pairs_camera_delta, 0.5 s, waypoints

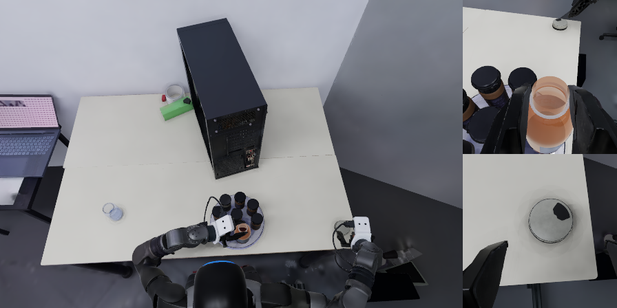R 428 287 1029, 2 -12 99, 100 1 -2, 75. L 38 243 932, 89 -3 46, 27 84 -47, 31. Camera 1117, -1 -47 -88

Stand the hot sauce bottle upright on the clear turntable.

R: position x=+0 y=+0 z=+0 rotation rx=-0.1 ry=+0.0 rz=+0.0 grip=-1 | L: position x=+11 y=+12 z=+38 rotation rx=+0.8 ry=-0.5 rz=+0.1 grip=-31
